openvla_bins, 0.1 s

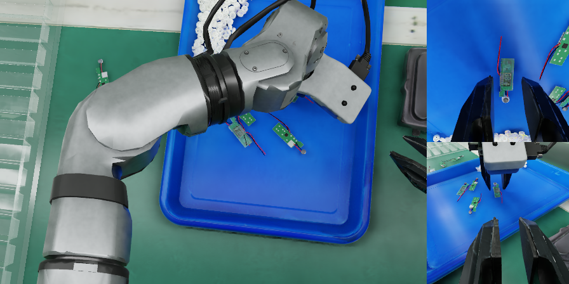R 211 10 624, -71 -55 44, 64 -76 10, 17. L 90 -68 706, 8 19 98, -53 84 -11, 25. Camera 711, -8 -17 -98

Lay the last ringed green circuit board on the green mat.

128 128 128 128 128 128 52 128 128 130 128 128 128 79
